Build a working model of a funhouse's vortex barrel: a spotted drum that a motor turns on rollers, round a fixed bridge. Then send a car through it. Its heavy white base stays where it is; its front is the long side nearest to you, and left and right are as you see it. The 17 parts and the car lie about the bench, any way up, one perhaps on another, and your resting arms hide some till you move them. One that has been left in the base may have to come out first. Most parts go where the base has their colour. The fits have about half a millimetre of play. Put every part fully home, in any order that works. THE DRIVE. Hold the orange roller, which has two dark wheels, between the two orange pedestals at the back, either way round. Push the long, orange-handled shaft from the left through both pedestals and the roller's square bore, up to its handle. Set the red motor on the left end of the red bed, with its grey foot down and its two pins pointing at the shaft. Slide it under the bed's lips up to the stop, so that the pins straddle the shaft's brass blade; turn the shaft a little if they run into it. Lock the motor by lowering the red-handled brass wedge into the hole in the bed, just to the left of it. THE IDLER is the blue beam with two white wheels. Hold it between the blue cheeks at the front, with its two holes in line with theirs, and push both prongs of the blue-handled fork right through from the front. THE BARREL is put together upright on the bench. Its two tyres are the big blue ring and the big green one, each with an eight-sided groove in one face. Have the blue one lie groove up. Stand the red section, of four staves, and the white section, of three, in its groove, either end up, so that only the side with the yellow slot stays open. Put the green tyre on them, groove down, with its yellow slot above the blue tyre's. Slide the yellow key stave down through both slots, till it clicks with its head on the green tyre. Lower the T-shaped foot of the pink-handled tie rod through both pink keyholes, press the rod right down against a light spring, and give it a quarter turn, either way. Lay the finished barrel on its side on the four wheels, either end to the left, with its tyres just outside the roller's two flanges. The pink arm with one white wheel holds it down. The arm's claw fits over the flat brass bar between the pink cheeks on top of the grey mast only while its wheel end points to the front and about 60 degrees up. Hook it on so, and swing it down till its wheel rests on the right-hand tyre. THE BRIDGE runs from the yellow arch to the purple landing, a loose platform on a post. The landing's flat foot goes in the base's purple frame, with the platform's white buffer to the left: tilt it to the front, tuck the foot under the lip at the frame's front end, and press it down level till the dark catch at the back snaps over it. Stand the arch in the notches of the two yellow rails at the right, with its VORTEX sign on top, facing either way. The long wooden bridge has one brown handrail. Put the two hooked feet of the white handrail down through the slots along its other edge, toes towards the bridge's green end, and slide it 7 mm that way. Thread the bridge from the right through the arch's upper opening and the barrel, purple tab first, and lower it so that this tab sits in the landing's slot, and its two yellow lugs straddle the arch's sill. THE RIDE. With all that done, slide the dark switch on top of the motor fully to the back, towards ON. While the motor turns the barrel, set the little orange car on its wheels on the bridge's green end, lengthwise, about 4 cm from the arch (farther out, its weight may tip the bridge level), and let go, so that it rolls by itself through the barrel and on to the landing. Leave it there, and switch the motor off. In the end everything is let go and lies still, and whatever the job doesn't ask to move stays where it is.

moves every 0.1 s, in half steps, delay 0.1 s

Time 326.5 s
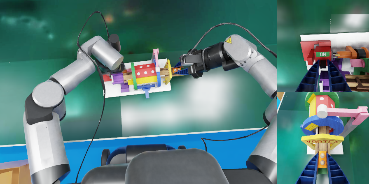C581 R543734310435576492488500599020e603646260 L470749311500600500599500511016e437651264

L498500502500498500495
L500500500500500500495
L500500500500500500495
L500500500500500500495
L500500502500500500508
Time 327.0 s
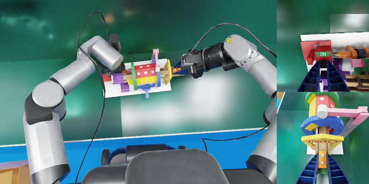C581 R543734310435576492488500599020e603646260 L470749311500600500599500511014e437651264

L500500504
L499500508
L499500510
L499500510
L499500508
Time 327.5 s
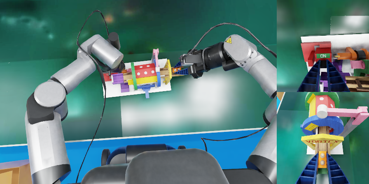C581 R543734310435576492488500599020e603646260 L470749313500600500599500511014e439651265

L499500508
L499500508
L499500508
L499500508
L499500506
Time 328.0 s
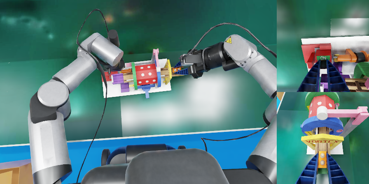C581 R543734310435576492488500599020e603646260 L470749314500600499599500511014e441651265

L500500504
hold
hold
hold
hold
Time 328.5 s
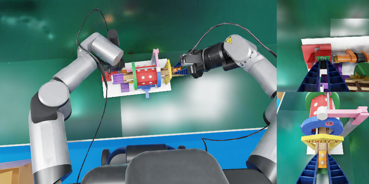C581 R543734310435576492488500599020e603646260 L470749314500600499599500511014e441651265

hold
hold
L500498504502500500514
L500498504502500500510
hold
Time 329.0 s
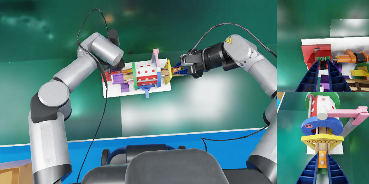C581 R543734310435576492488500599020e603646260 L470749315500600500599500511025e441651265

hold
L498500498
L499500492
L499500494
hold
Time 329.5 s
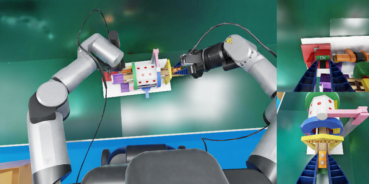C581 R543734310435576492488500599020e603646260 L470749314500600500599500511024e440651265

hold
hold
hold
hold
hold
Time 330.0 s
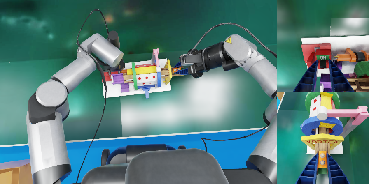C581 R543734310435576492488500599020e603647260 L470749314500600500599500511024e439651265

R500502500
R500506500
R500508500
R500510498
R500512498
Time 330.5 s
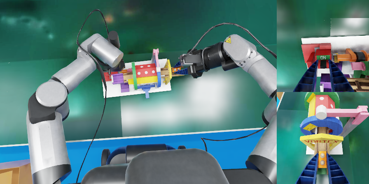C581 R543735310435576492488500599020e603647260 L470749314500600500599500511024e439651265

R500510498
R500506498
R502504498
hold
hold
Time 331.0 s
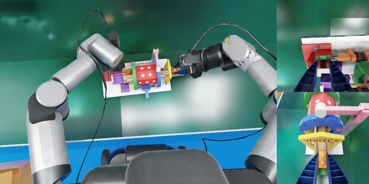C581 R543736311435576493488499599020e602648261 L470749314500600500599500511024e439651265

hold
hold
hold
R500500498498500502522
R500498498498500502522
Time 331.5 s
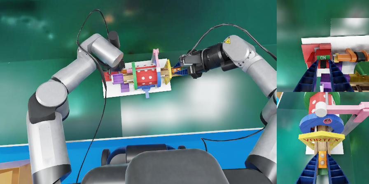C581 R543736310435575492488500599024e602648261 L470749314500600500599500511024e439651265

R500500500500500500513
hold
R508490503
R518478504
R535458508
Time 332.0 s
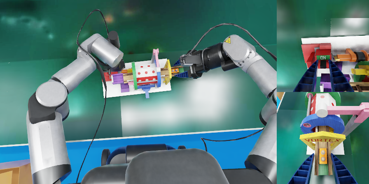C581 R543735310434575491487501599041e603647260 L470749314500600500599500511024e439651265

R549444513
R551442513
R547446511
R529466509
R511486507
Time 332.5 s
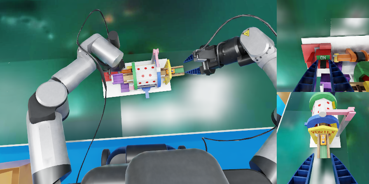C581 R553723311434575491488501599041e607642259 L470749314500600500599500511024e439651265

R504496502
R504496502
R504496502
R506496505
R506496505
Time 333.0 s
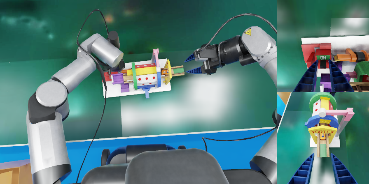C581 R553723311434575491487501599041e607641259 L470749314500600500599500511024e439651265

R504496502
R504496502
R504498502
R504498502
R502498502
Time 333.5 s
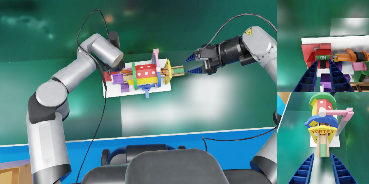C581 R553723311434575491488501599041e607641259 L470749314500600500599500511024e439651265

R502498502
R504498502
R504498502
R504498502
R502498502
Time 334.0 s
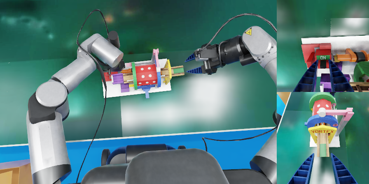C581 R553723311434575491488501599041e607641259 L470749314500600500599500511024e439651265

R502498502
R502498502
R504498502
R504498502
hold
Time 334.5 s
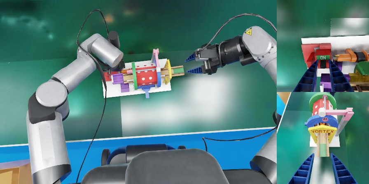C581 R554723311434575491488501599041e607641259 L470749314500600500599500511024e439651265

hold
hold
hold
hold
hold
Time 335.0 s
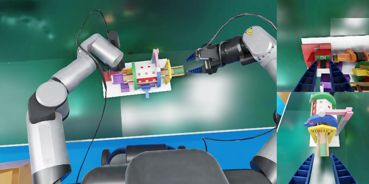C581 R554723312435575492488500599041e608641259 L470749314500600500599500511024e439651265

hold
hold
hold
hold
hold
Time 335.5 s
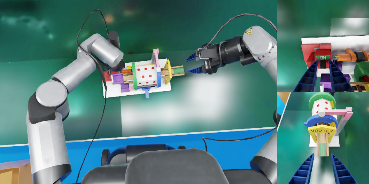C581 R554723312435575492488500599041e608641259 L470749314500600500599500511024e439651265

hold
hold
hold
hold
hold
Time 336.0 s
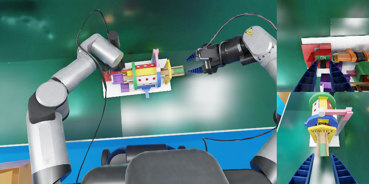C581 R554723312435575492488500599041e608641259 L470749314500600500599500511024e439651265

hold
hold
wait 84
L500500500500500500495
L500500500500500500495
L500500500500500500495
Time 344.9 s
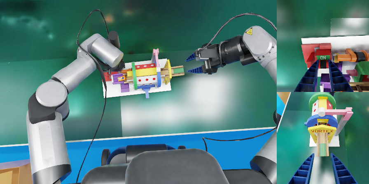C581 R554723312435575492488500599041e608641259 L470749314500600500599500511020e439651265

L500500500500500500495
L500500500500500500495
L500500500500500500495
L500500500500500500495
L500500500500500500495
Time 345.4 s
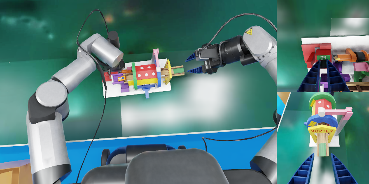C581 R554723312435575492488500599041e608641259 L470749314500600500599500511014e439651265

L500500500500500500495
L500500500500500500495
L502500500500500500508
hold
hold
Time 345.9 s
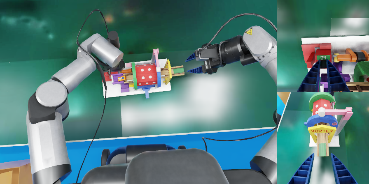C581 R554723312435575492488500599041e608641259 L470749314500600500599500511014e439651265

hold
L500500498
L501500494
L501500492
L501500492
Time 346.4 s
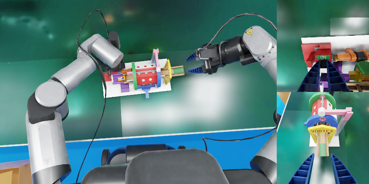C581 R554723312435575492488500599041e608641259 L470749313500600500599500511014e439651265

L501500492
L501500492
L501500492
L501500490
L501500490
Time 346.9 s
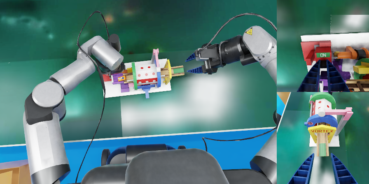C581 R554723312435575492488500599041e608641259 L470749311500600500599500511014e437650264

L501500492
L501500494
L501500494
L500500496
L500500496
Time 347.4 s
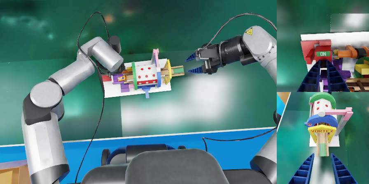C581 R554723312435575492488500599041e608641259 L470749311500600501599500511014e436650264

L500500496
L500500496
L500500496
L500500496
L500500496498500500514
L500500496498500500510
hold
